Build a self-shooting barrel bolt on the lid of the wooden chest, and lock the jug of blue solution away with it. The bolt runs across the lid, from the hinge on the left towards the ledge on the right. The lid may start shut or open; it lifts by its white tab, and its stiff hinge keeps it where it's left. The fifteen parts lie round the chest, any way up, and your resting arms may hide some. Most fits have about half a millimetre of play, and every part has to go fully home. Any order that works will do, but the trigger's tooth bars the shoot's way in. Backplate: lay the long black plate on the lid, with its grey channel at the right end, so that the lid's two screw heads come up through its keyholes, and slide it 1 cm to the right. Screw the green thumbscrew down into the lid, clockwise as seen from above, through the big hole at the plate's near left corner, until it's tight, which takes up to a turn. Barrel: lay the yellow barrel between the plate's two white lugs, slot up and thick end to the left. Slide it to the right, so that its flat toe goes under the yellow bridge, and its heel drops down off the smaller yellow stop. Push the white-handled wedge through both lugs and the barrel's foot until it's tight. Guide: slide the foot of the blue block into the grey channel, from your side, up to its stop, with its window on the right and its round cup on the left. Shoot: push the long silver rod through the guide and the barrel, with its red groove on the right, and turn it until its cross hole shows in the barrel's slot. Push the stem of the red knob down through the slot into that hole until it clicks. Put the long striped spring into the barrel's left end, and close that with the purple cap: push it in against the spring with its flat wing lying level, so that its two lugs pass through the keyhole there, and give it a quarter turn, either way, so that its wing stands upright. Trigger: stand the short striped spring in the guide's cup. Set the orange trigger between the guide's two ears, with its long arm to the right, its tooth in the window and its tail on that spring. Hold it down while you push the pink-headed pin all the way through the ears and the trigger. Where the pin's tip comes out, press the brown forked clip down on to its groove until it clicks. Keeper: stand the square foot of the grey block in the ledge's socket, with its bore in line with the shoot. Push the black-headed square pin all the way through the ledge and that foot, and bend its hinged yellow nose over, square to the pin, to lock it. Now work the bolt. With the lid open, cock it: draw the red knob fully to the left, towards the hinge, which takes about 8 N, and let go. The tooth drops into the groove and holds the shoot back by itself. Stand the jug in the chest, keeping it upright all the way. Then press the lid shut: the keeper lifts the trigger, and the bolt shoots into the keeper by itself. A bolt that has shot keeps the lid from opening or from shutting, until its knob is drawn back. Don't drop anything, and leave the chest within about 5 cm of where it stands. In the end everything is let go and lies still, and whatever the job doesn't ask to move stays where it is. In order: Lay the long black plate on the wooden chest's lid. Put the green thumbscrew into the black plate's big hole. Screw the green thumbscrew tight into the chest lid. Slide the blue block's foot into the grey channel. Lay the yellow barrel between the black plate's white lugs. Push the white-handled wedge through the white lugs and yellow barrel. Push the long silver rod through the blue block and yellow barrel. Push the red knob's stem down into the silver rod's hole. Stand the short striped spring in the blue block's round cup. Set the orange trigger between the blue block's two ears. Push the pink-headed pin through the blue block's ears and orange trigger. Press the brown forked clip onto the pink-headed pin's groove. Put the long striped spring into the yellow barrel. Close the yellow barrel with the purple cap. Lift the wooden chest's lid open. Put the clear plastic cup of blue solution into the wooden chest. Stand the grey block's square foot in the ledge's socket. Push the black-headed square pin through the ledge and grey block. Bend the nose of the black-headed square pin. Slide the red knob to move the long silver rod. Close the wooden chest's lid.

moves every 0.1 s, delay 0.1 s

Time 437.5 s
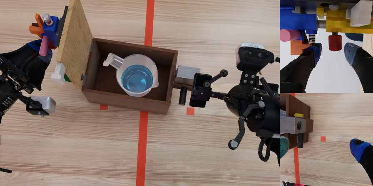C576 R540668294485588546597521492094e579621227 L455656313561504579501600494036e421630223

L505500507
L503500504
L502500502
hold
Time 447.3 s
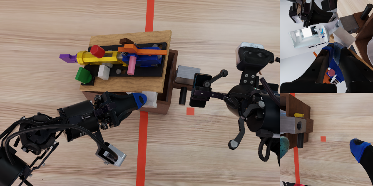C576 R540668294485588546597521492094e579621227 L504654285590524538472596507000e426635222

L512524496
L507515496e500499506
L505511498e497497508
L503512499
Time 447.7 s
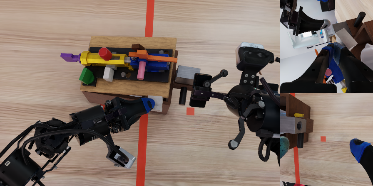C576 R540668294485588546597521492094e579621227 L508660284590524537472596506000e429637223

L502513500
L503511499
L503509499
L503509499e498498507
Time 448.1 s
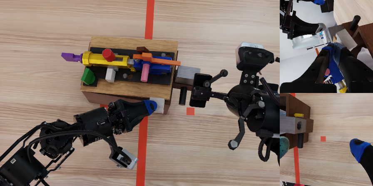C576 R540668294485588546597521492094e579621227 L509664284590525537472596506000e429637225

L503509499e497497509
L501509499
L499506500
L499504500
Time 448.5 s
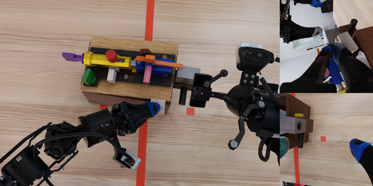C576 R540668294485588546597521492094e579621227 L510666284590525536472596506000e429637226

L499503500
L499502500
L499502500
L499502500
L499502500
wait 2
L500503500
L501506500
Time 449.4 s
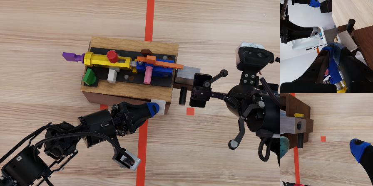C576 R540668294485588546597521492094e579621227 L510667284590525536471596505000e429637227

L502506500
L503506500
L503506500e499498507
L502505499e498497508
